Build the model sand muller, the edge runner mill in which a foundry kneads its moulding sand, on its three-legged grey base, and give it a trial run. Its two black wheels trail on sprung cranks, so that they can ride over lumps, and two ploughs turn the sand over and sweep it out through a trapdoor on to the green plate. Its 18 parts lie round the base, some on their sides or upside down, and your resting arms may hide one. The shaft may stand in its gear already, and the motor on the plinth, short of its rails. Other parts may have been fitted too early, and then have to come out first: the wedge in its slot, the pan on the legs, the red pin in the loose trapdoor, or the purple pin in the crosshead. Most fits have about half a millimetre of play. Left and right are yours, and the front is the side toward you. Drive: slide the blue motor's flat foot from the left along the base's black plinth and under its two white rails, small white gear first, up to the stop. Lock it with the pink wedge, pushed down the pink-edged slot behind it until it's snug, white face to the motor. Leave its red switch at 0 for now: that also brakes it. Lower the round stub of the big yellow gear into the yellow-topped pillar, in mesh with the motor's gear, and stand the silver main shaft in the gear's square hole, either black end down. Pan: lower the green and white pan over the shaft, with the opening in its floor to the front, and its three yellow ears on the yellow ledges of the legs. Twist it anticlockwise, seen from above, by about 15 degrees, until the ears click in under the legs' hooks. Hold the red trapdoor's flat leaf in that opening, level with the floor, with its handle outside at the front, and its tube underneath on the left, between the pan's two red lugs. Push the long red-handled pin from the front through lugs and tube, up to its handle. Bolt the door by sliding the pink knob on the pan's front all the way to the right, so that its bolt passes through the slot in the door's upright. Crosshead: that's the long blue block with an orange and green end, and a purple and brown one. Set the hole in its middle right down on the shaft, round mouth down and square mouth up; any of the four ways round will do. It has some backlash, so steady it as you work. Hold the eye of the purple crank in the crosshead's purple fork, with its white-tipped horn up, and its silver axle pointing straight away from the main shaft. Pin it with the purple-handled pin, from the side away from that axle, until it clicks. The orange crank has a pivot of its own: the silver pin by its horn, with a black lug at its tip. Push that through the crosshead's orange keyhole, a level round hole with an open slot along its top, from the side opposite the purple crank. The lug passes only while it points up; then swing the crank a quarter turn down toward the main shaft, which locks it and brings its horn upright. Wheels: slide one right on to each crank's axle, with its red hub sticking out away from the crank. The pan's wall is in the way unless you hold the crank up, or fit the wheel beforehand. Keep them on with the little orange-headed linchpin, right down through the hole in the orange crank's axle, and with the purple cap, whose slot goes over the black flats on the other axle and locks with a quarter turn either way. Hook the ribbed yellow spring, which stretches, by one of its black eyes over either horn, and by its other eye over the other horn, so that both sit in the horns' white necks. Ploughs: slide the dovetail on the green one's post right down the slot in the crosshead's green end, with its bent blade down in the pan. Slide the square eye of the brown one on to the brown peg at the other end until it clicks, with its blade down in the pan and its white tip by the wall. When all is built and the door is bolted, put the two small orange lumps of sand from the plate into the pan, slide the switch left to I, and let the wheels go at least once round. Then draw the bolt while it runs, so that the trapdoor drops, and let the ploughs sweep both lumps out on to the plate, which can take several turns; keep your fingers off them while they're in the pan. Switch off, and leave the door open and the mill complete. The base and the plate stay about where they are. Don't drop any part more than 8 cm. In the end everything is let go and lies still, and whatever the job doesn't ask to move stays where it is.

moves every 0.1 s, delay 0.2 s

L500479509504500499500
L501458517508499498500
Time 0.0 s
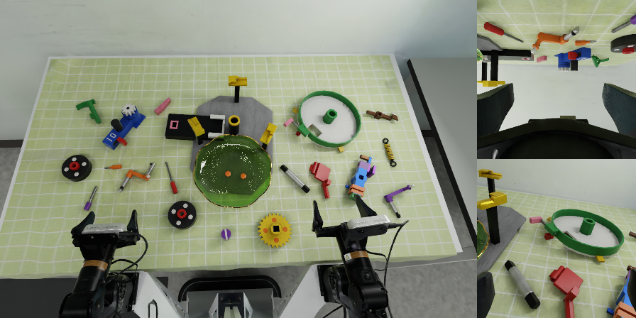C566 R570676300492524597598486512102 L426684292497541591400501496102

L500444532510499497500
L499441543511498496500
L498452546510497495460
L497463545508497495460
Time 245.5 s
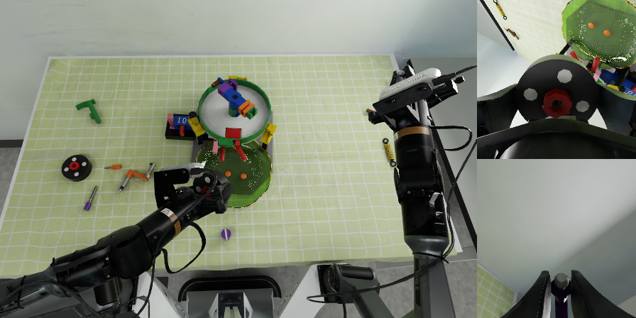C566 R584604345512501599555417494015 L493645298551559563419557512084

R460498496503486477490
R460501496503486477490
R459506496502485477490
R459509496502485477490
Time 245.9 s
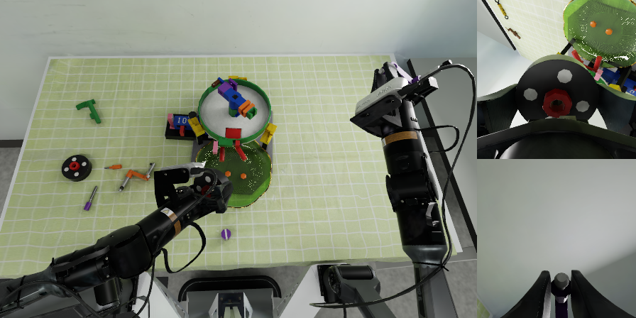C566 R572600343497494600534406495015 L493644298551558563419558512084

R458514496502485478490
R457517496501484479490
R457522496501484479490
R457526496501485480490
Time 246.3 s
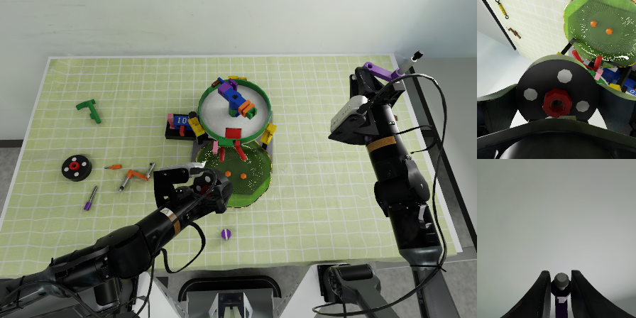C566 R559602341481493598508401494015 L493644298552558563419558513084

R470521498500489486490
R471523498500490486490
R468527498499488486490
R472527499499490487490
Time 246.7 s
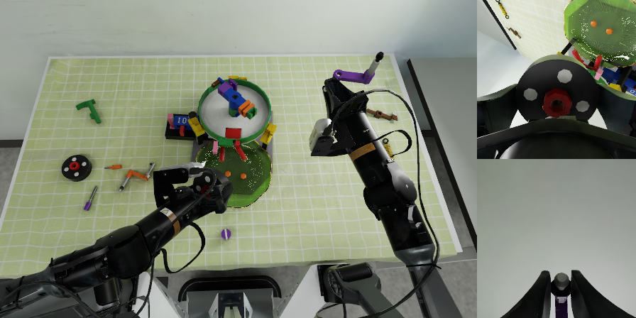C566 R548607339466495594489401491015 L493644298552558563419558513084

R471531498499489487490
R469534497499488486490
R471532497499489488490
R470534495499488488490
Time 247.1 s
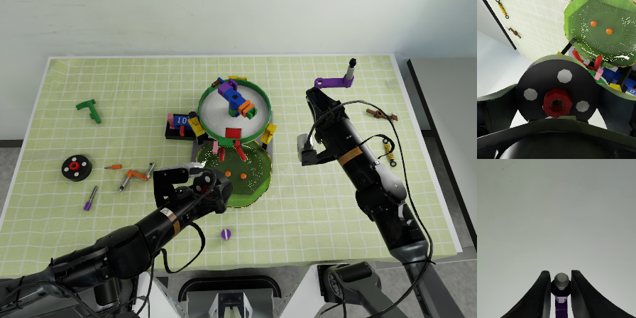C566 R540614337456500590474404487015 L493644298552558563419558513084

R470536494499488487490
R472534494498489489490
R472535492498488488490
R471537489499487488490
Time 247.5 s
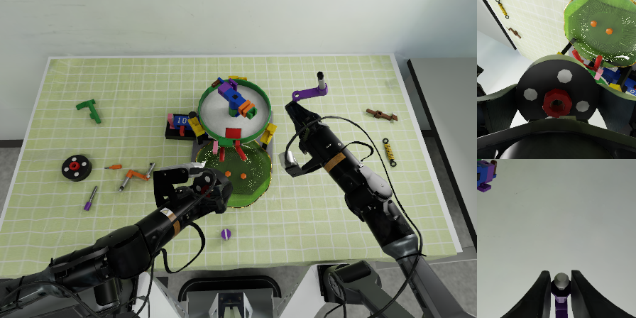C566 R531623335446507584462409483015 L493644298552558563419558513084

R472536488499487488490
R473538486499486488490
R473539485499486489490
R474538484499487489490
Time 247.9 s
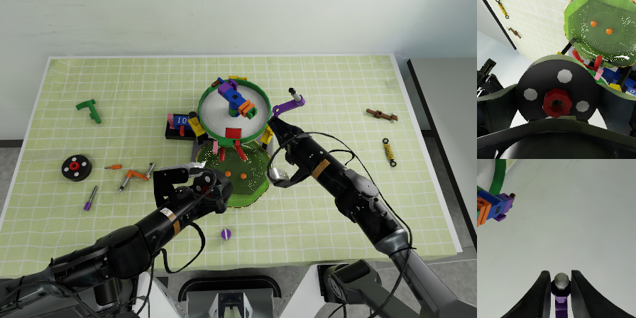C566 R523632331437514577452415477015 L493644298552558563419558513084

R475539481500486488490
R476539479500486489490
R477536480499486490490
R478536477500485490490
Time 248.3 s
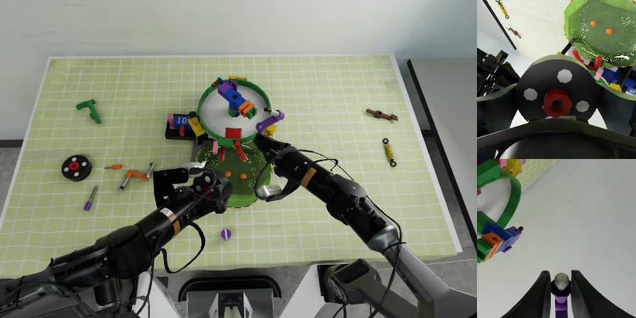C566 R516643326430522568445423468015 L493644298552558563419558513084

R478537475500485490490
R480536475500485490490
R481536472500484490490
R483535471500485492490
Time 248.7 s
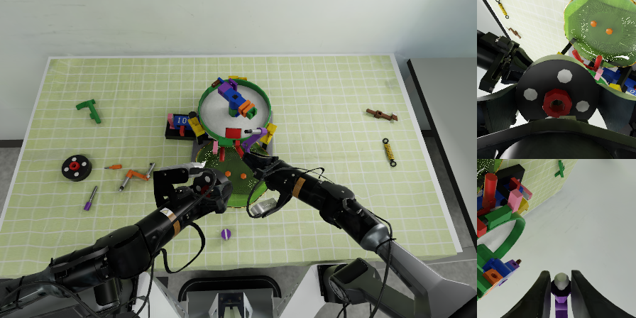C566 R510653319423529557442430458015 L493644298552558563419558513084

R485534471500485492490
R489525479500489494490
R491520482499491496490
R492519483499492496490
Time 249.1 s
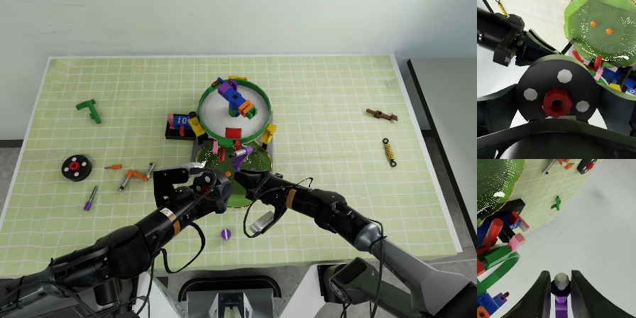C566 R505662311419535546443437447015 L493644298552558563419558513084

R493520482499492496490
R494518483499492496490
R495516486498493497490
R495514487498494498490
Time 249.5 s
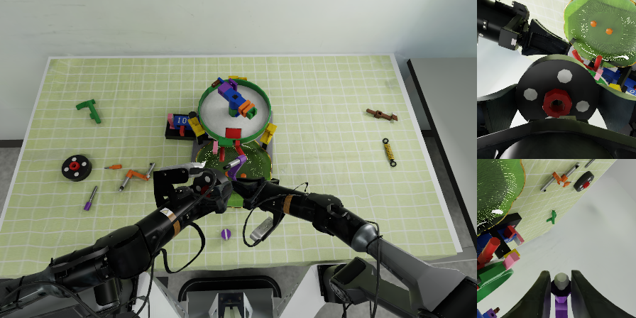C566 R503666307417538541444440442015 L493644298552558563419558513084

R495514487498494498490
R496514488498495498490
R496514488498495498490
R497513490498496498490
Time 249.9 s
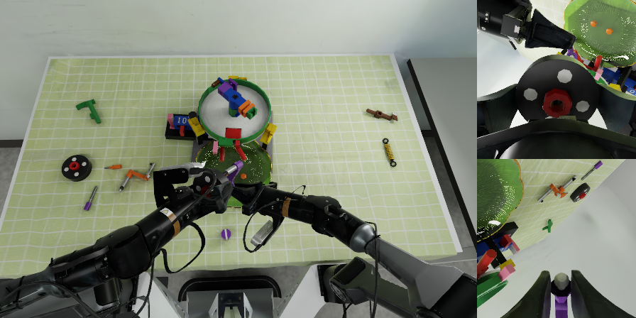C566 R502668304416540537446442439015 L493644298552558563419558513084

R497510492497497499490
R498508494497498500490
R498507494497498500490
R498507494497498500490
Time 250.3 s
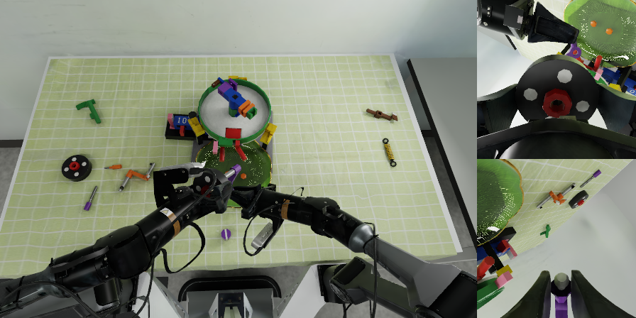C566 R502670302416541535447444437015 L493644298552558563419558513084

R499508495497498500490
R499506496
R499504497
R500502498
